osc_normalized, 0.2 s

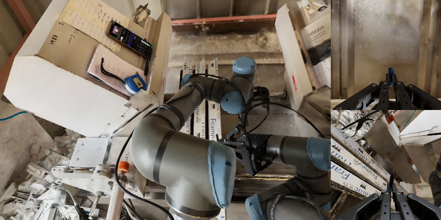R 466 -36 299, 40 75 -52, 58 23 78, 7. L 666 -130 127, -7 -8 -99, -100 -3 7, 11. Camera 3 9 1060, 61 16 -78, 9 -99 -13

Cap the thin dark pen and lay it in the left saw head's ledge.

[0.028, 0.001, 0.011, -0.006, -0.014, -0.005, 1.00, 0.005, 0.026, 0.071, 0.021, 0.007, 0.058, 1.00]
